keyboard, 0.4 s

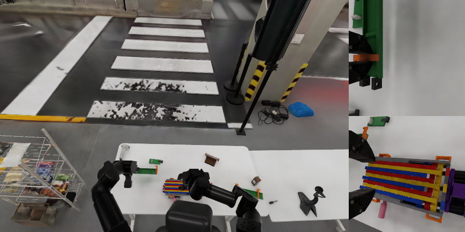R 82 1226 519, -32 93 15, 10 20 -97, 47. L -263 1331 670, 5 91 42, -100 4 4, 12. Camera 1398, 2 72 69, 100 -3 0

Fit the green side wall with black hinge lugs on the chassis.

R> a30 r13 s10 i8 q6 j3 x15 L> d32 r21 s41 k9 q2 l5 x12
